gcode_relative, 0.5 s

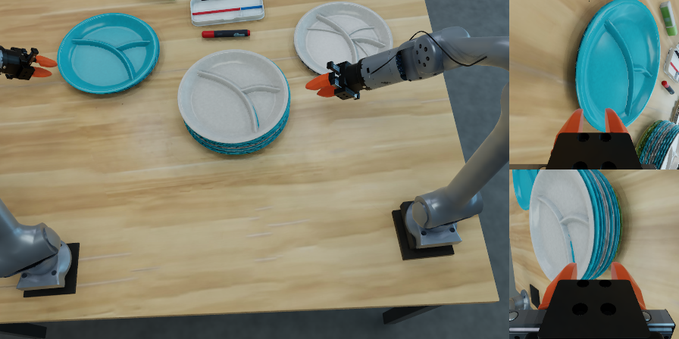R 296 -200 150, 26 69 -68, -3 -70 -72, 35. L 472 422 88, 34 -54 -77, 34 -70 63, 24. Camera -260 -26 999, 41 -2 -91, -10 -99 -2

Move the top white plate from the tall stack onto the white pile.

T1 G91 G1 X-15.5 Y-4.7 Z-11.9 A8.9 B6.4 C-2.4 S30.3
T2 G91 G1 X-43.1 Y-131.5 Z24.5 A15.5 B-9.7 C-13.3 S35.1
